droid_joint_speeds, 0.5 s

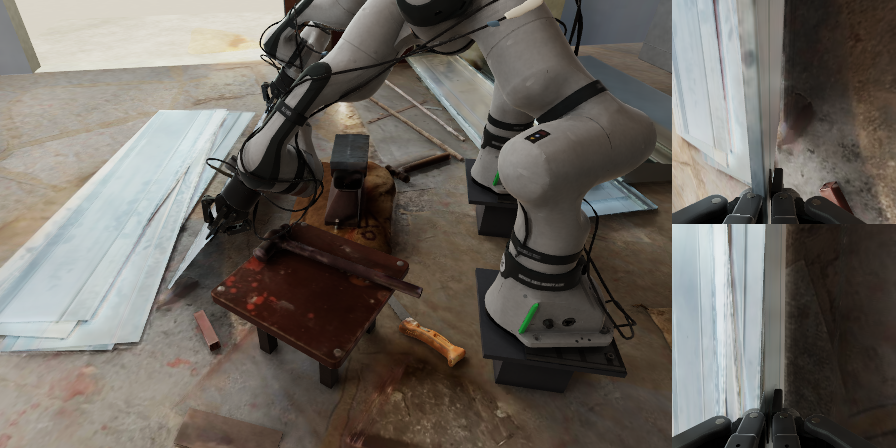R joints -3 52 -19 -89 79 162 3, 748 -532 194, 58 -6 -81, -82 -8 -57, 5. L joints 127 -52 -138 -119 13 189 36, 683 138 171, 58 22 -78, -79 -9 -61, 6. Camera 240 900 829, 15 -78 -60, -98 -18 -1

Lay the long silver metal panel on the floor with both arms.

[0.00, 0.00, 0.00, 0.00, 0.00, 0.00, 0.00, 1.00, 0.00, 0.00, 0.00, 0.00, 0.00, 0.00, 0.00, 1.00]
